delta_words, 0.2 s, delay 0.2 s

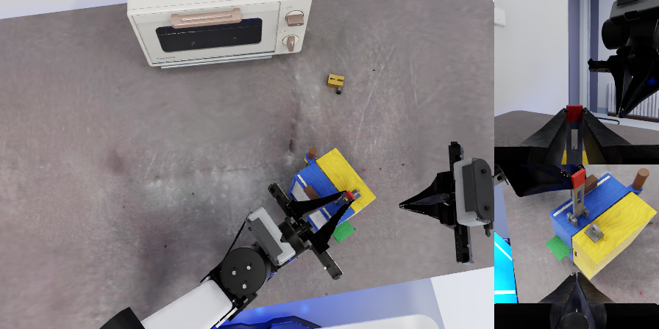R 249 565 138, -66 74 8, 12 -1 99, 0. L 147 553 144, 80 -27 54, 56 -1 -83, 13. Camera 764, 0 94 34, 100 0 0

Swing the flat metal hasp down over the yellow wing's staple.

L down 6 tipaway 0 close 13
